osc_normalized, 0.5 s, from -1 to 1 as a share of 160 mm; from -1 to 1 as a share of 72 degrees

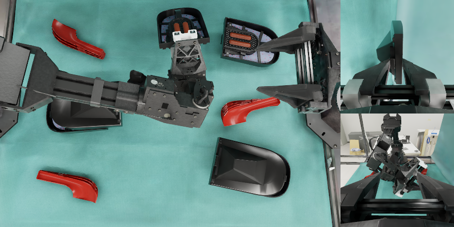R 4 -176 306, 1 100 -1, 100 0 2, 66. L 108 -46 171, 85 9 -52, 51 10 85, 21. Camera -192 -10 791, 23 -1 -97, 1 -100 1

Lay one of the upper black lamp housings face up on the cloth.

[0.000, 0.000, 0.000, 0.000, 0.000, 0.000, -1.00, -0.061, -0.054, -0.358, 0.018, -0.064, -0.048, 1.00]
